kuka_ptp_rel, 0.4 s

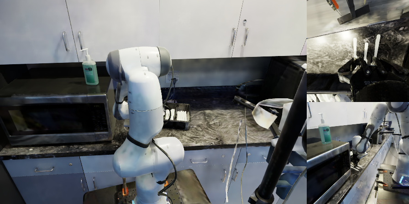R joints 2 12 -6 -146 2 161 15, 468 -42 19, 5 -1 -100, 37 93 1, 29. Camera -465 112 818, 83 -23 -50, -26 -96 0

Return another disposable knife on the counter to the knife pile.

PTP_REL {A1 -0.32, A2 2.12, A3 0.32, A4 0.09, A5 0.58, A6 1.99, A7 -0.49}
GRIP(28.6)
